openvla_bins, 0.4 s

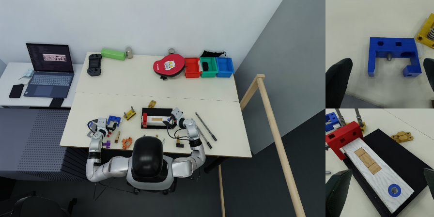R 34 52 1121, -72 -24 65, 63 -63 45, 82. L -341 90 1162, 14 -50 85, 99 14 -9, 81. Camera 1126, 2 -48 -88

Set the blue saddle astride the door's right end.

128 128 128 128 128 128 255 121 131 133 130 128 134 254
